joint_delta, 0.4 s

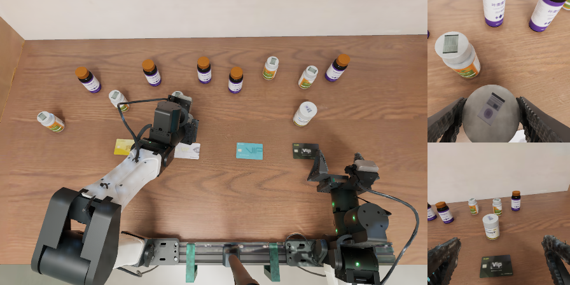R joints -3 0 2 -9 1 5, 237 -267 173, 99 -8 -14, -9 -99 -8, 94. L joints -17 91 42 3 0 -1, 381 142 78, 67 -19 -72, -27 -96 0, 53. Camera 63 39 788, 33 2 -94, 0 -100 -2

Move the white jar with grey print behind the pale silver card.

L501498498500500502525
